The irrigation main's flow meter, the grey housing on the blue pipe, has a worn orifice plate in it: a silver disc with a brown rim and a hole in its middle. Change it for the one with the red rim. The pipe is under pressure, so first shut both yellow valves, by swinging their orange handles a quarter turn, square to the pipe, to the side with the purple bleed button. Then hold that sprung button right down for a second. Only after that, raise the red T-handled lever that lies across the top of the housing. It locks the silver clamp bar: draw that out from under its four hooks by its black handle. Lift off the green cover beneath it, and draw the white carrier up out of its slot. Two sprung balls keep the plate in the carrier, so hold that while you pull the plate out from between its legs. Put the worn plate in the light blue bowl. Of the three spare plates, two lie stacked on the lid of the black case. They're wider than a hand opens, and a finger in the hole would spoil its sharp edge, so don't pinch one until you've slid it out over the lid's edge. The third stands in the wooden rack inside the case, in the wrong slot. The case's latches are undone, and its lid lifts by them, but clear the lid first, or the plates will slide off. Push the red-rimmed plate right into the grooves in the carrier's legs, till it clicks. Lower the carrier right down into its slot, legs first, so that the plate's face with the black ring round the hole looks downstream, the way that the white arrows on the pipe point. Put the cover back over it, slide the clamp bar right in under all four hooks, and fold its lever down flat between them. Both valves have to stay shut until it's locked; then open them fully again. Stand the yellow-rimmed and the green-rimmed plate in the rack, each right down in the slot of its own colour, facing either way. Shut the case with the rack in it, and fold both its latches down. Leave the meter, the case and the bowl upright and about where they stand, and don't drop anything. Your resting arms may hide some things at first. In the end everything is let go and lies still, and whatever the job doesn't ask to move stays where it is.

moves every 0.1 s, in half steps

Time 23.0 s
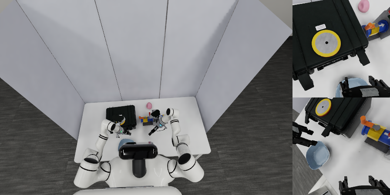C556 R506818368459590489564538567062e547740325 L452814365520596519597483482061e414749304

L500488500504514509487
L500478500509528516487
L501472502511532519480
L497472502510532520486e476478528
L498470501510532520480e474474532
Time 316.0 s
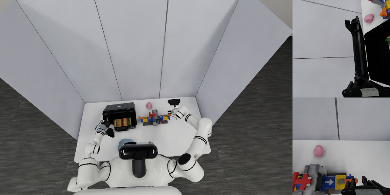C556 R550806414494587550599500512025e580710333 L416777394506533594505594467011e403750263

L508524477
L507520480
L504520482503502500490
L504520482
L505524479503500500490
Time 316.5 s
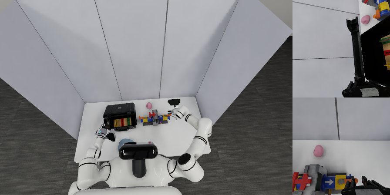C556 R550806414494587550599500512025e580710333 L417783389506531595505595468011e406750258

L505522479
L504518482503500500490
L504518485
L505518486506500501490
L504518485
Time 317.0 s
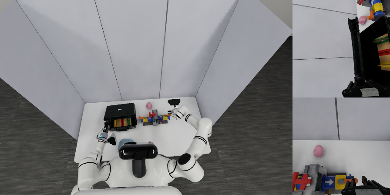C556 R550806414494587550599500512025e580710333 L418789384506529595504595470011e410750254

L505520484504500499490
L503514488
L505514489506502501490
L505516489506502501490
L503520488506500501490
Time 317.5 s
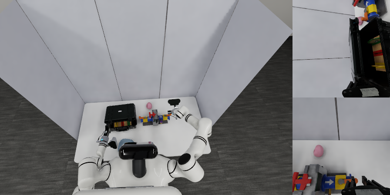C556 R550806414494587550599500512025e580710333 L419795381506527596504596473011e412750252

L503518488
L505516489
L503516490506500501490
L503520490506500501490
L503522490506502501490
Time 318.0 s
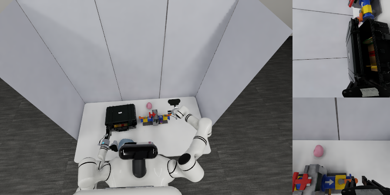C556 R550806414494587550599500512025e580710333 L419801377506524597504597476011e414751253

L502518493
L502516493
L502516496506500501490
L502520496506500501490
L502522496506500501490
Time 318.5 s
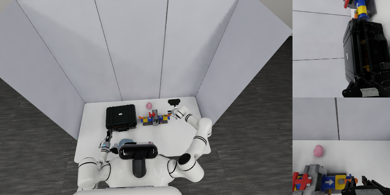C556 R550806414494587550599500512025e580710333 L420808375506522597503598478011e415753256

L502520496506500501490
L502516496e491504522
L502516496506500501490e489504525
L500522497
L500524497508500501490
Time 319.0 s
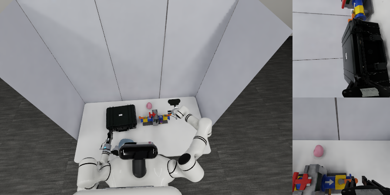C556 R550806414494587550599500512025e580710333 L420813374506517598503598483011e415754263

L500526497514500502490
L503514500510500503490
L501506502
L500508500497500500514
L499508498497500500513
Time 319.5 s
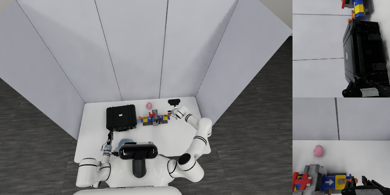C556 R550806414494587550599500512025e580710333 L420815374505512599503599488017e418756272

L499506498498502501510
hold
hold
hold
hold
L499496488
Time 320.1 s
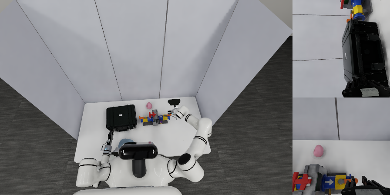C556 R550806414494587550599500512025e580710333 L420815374506512599502599488023e417756271

L499494478
L496496471
L495496474
L497488485498498501489
L498478494498498501489
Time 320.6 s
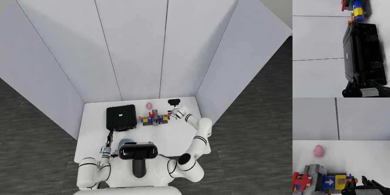C556 R550806414494587550599500512025e580710333 L420812369506512599502599488016e416755263

L498474494500500500493e477486465
L497480492e473488477
L495486506483500500500
L496492515468502504500
L496490515462504506494
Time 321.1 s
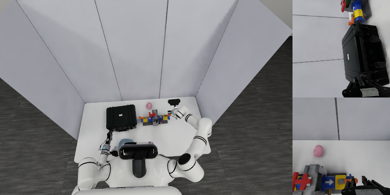C556 R550806414494587550599500512025e580710333 L421807371507526596499597474011e411750253

L495494516459502505494
L497490517461502504491
L499490516461504504495
L501494512478502501500
L504498505
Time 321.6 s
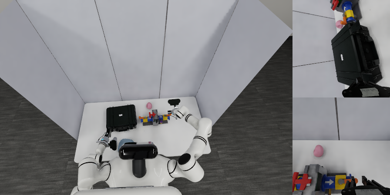C556 R550806414494587550599500512025e580710333 L420805375508551586495586449000e409750252

L500504497
hold
hold
L498512501
L496524501
L498526501
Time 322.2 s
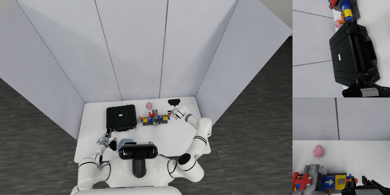C556 R550806414494587550599500512025e580710333 L419809375508552585496586448000e409750253

L497524500
L501524494
L501524492
L501524492
L501526492
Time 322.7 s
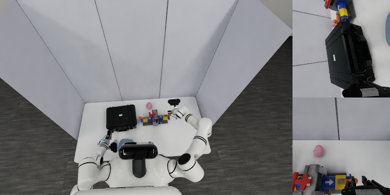C556 R550806414494587550599500512025e580710333 L419815373508552585496586449000e409750254

L501526494
L502524499
L502524503
L502524506
L500524510
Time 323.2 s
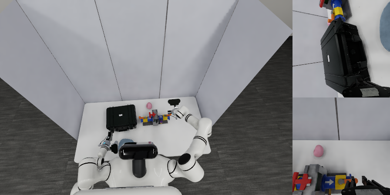C556 R550806414494587550599500512025e580710333 L419822373508552585496586448000e408751257

L501522514
L501520519
L500516520
L499510518
L497506517
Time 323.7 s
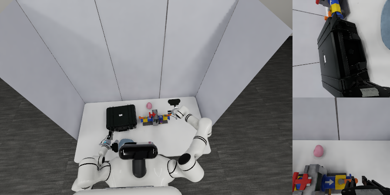C556 R550806414494587550599500512025e580710333 L419826377508552585495585448000e408752263

L498504514
L499502513
L498500511
L498500511
L499496508
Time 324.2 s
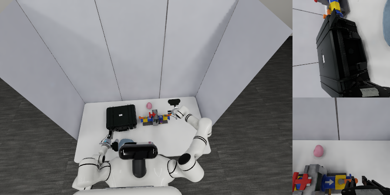C556 R550806414494587550599500512025e580710333 L419828379508552585495585448000e408753265

L499494506
L500488497
L501482487
L500484480
L501488477
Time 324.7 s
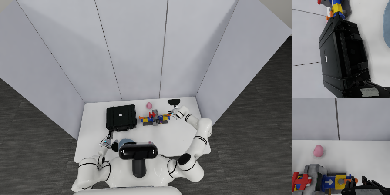C556 R550806414494587550599500512025e580710333 L419825376508551585496586449000e408752261

L501484482
L501482484
L501480487
L499478488
L497476490
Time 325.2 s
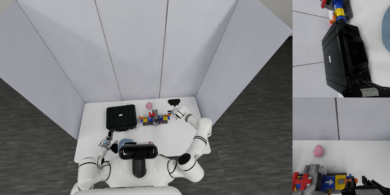C556 R550806414494587550599500512025e580710333 L420819373508551585496586449000e409751256

L497476490
L498478491
L497478492
L496476491
L497476490
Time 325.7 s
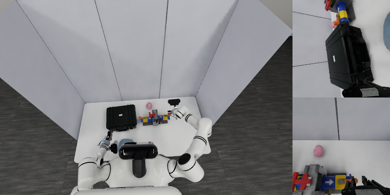C556 R550806414494587550599500512025e580710333 L420813371508551585496586449000e409749251

L497478490
L498478491
L496486495
L496496498
L496500498
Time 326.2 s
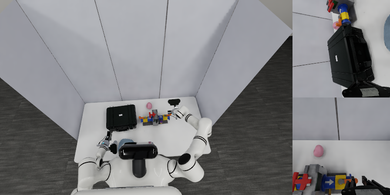C556 R550806414494587550599500512025e580710333 L420810370508552585496586449000e410748249

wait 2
L501498502e504502499
L513490508503502498500e504502502
L531478519510504493500e500504507
L547466527513506491500e497506512
L559458533516510488500e496506518
